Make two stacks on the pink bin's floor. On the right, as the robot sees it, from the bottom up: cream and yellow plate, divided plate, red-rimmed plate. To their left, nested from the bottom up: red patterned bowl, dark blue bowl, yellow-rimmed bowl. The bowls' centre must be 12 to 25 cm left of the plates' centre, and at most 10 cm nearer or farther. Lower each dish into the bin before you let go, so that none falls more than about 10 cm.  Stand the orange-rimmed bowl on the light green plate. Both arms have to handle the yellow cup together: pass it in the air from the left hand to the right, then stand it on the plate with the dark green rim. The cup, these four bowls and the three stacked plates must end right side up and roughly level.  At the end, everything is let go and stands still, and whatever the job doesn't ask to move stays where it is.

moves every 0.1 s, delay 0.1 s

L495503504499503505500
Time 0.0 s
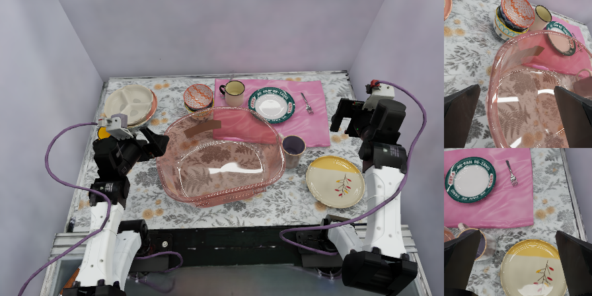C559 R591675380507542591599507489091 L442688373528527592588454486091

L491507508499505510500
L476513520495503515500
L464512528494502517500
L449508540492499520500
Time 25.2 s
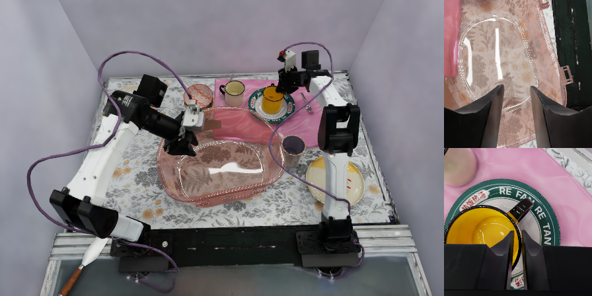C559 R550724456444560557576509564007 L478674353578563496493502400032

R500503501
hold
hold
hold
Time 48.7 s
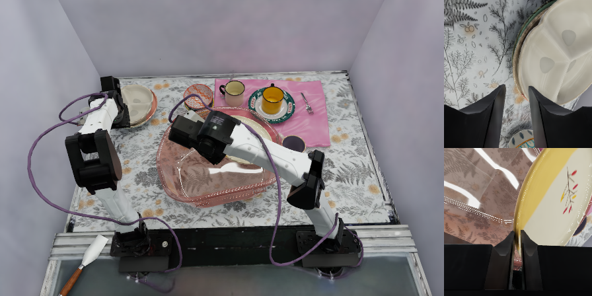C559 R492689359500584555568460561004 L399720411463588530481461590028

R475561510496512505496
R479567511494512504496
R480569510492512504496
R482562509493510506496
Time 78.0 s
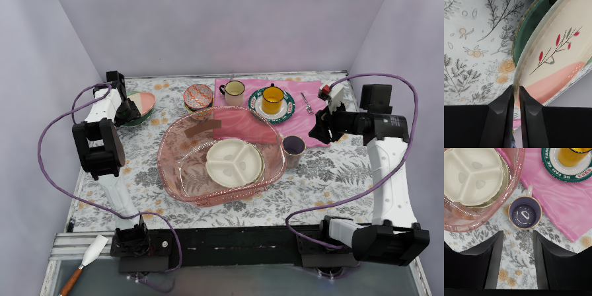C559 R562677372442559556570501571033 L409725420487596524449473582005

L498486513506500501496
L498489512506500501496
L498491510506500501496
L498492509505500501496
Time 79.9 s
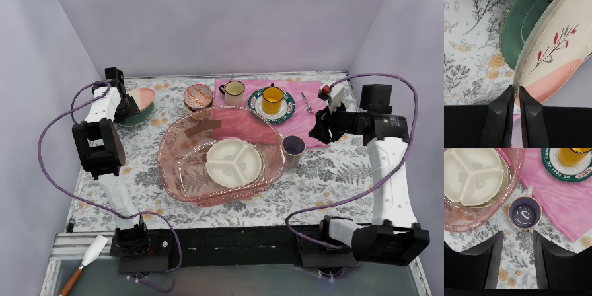C559 R562677372442559556570501571033 L409722424487595528450469581005

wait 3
L499490503503500501496
L499481506505500501496
L498468510508500501496
L498456514510500502496
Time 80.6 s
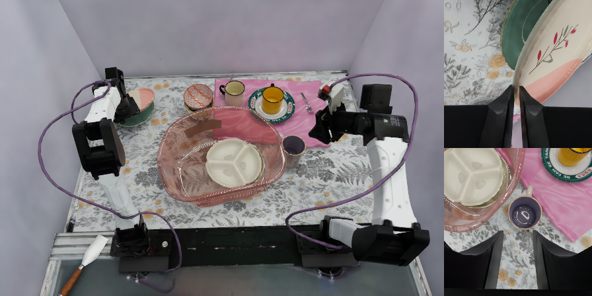C559 R562677372442559556570501571033 L409722424486595529449468580005

L498454514511500502496
L498457513510500502496
L499473507507500501496
L499487502503500500496
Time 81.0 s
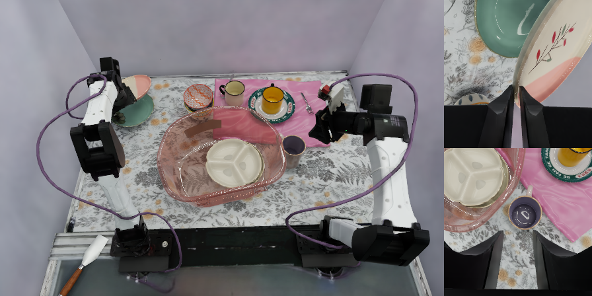C559 R562677372442559556570501571033 L408709429484591538450460577005

L500498500
hold
hold
L499498502
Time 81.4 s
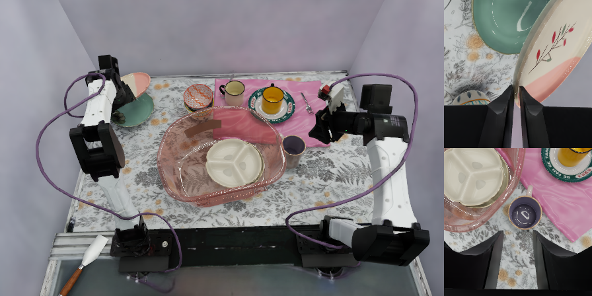C559 R562677372442559556570501571033 L408708428484591538450459576005

L499498503
L499498503
L499499503
L500498503
L500498503
L499498503
L499499502
L506494497501505501496
L514490491501509501496
L527482479500518502496
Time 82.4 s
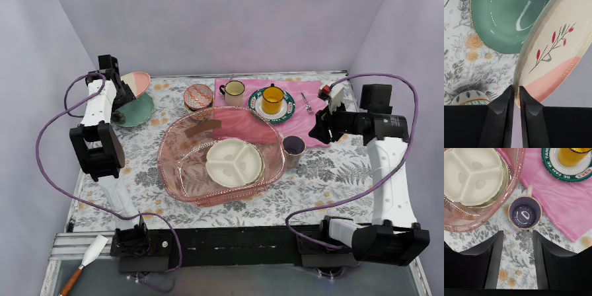C559 R562677372442559556570501571033 L408707429484591539450459576005

L539475468499526503496
L556470454497537504496
L567470445494544505496
L572475437491548506496
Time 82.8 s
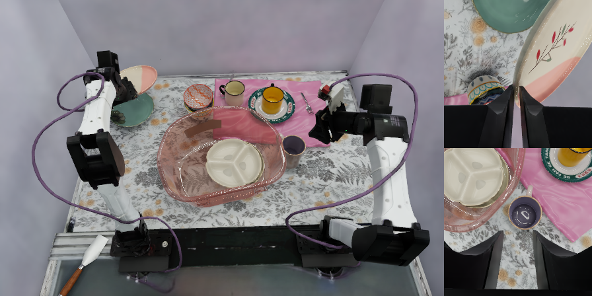C559 R562677372442559556570501571033 L416695423488588546469452582005

L573481432489550506496
L572488429489549505496
L571489427489547505496
L571489425492545503496
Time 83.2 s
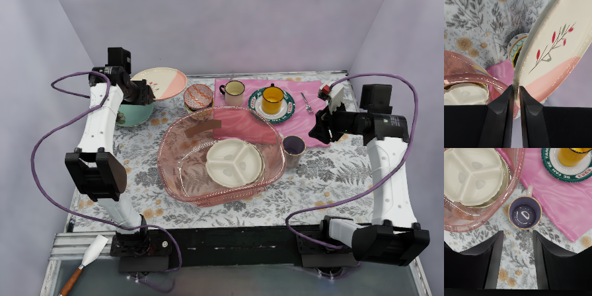C559 R562677372442559556570501571033 L437684406502589546511454588005

L571491423493543502496
L570496424494539501496
L568505427494534500496
L564522435492527501496
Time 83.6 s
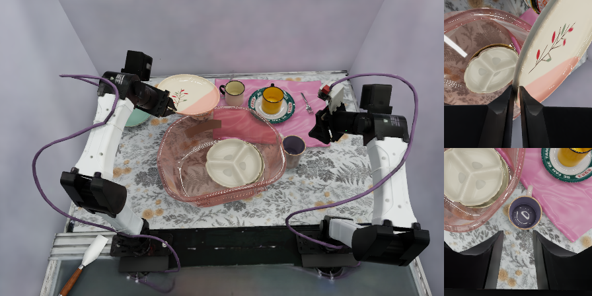C559 R562677372442559556570501571033 L458675387516587546546452575005

L560533445492520502496
L554549459491512503496
L549557472492505503496
L540567486493497504496
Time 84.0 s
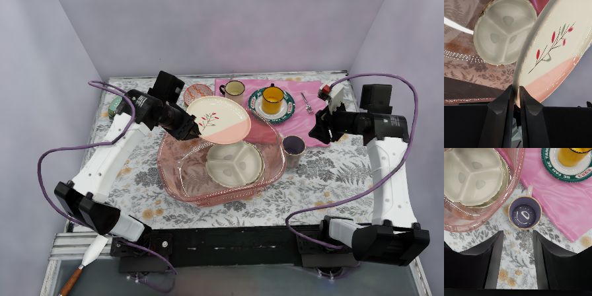C559 R562677372442559556570501571033 L478680368525589538564455562005

L534573494494493506496
L528574499494491506496
L524573501495491506496
L517570503495493504496
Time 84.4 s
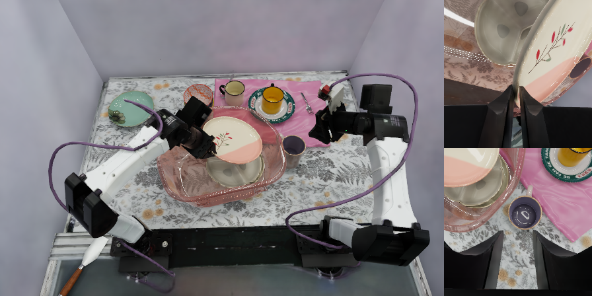C559 R562677372442559556570501571033 L487697362521591535566461564005

L509569502496495504496
L501565499497497503496
L496561497498498503496
L495558495
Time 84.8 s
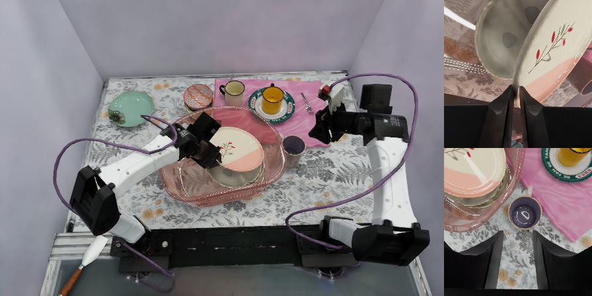C559 R562677372442559556570501571033 L490712362519592534564462567005

L495554493499499501496
L495546493499500501496
L494542492498500502496
L490538489494500506496
